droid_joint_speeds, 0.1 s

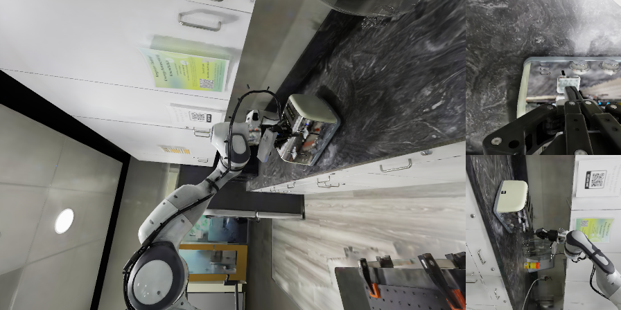R joints 5 19 -6 -110 5 138 -20, 661 6 190, 17 3 -99, -27 96 -2, 0. Camera 199 -518 534, 53 84 -14, 1 -17 -99

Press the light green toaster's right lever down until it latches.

[0.00, 0.00, -0.01, 0.00, -0.01, 0.00, 0.01, 1.00]
